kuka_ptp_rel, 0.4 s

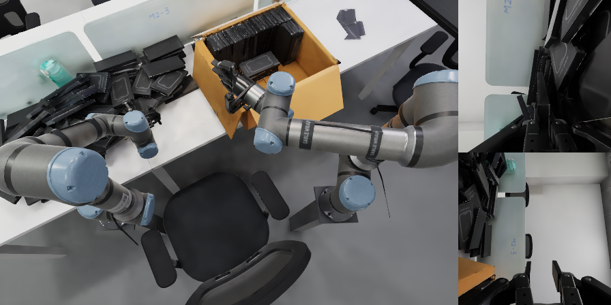R joints -17 -87 -106 -168 299 90, 424 18 407, 72 70 -1, 0 0 100, 32. L joints -98 -90 -137 -145 236 -102, 463 424 164, 89 43 -17, -11 -15 -98, 14. Camera -199 -22 1109, 38 0 -92, -3 -100 -2

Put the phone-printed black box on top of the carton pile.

R: GRIP(32.1)
L: PTP_REL {A1 -10.84, A2 -0.11, A3 8.59, A4 -10.55, A5 -10.33, A6 -3.23}
L: GRIP(12.6)
